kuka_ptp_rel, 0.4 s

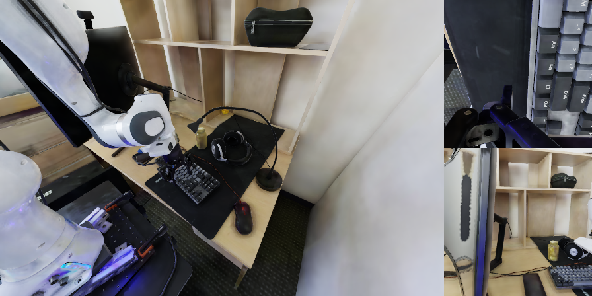R joints 45 9 -49 -159 -26 161 117, 366 -62 62, -4 -24 -97, 99 -12 -1, 73. Camera 160 -417 554, 62 44 -65, 58 -81 0

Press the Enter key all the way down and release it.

PTP_REL {A1 -1.77, A2 1.17, A3 -0.19, A4 -0.48, A5 0.19, A6 1.93, A7 -1.83}
GRIP(72.1)
